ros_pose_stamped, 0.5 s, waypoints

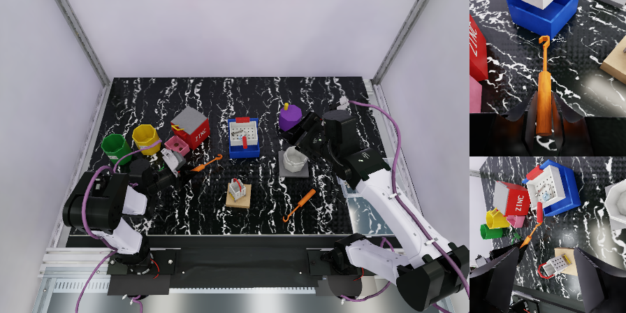R 290 -143 244, 75 36 -55, -15 -72 -68, 60. L 293 165 60, 59 -78 -21, -80 -60 -2, 16. Camera -176 11 952, 51 1 -86, 0 -100 -1
right_pose: {position: {x: 0.2901, y: -0.1428, z: 0.2435}, orientation: {x: -0.853, y: 0.219, z: -0.361, w: 0.306}}
right_gripper: {position: 0.0603}
left_pose: {position: {x: 0.2933, y: 0.1648, z: 0.0599}, orientation: {x: 0.692, y: -0.356, z: 0.565, w: 0.274}}
left_gripper: {position: 0.0158}

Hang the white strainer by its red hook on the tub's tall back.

right_pose: {position: {x: 0.2900, y: -0.1428, z: 0.2433}, orientation: {x: -0.854, y: 0.219, z: -0.361, w: 0.305}}
left_pose: {position: {x: 0.2837, y: 0.1631, z: 0.0546}, orientation: {x: 0.697, y: -0.353, z: 0.556, w: 0.284}}
left_gripper: {position: 0.0000}
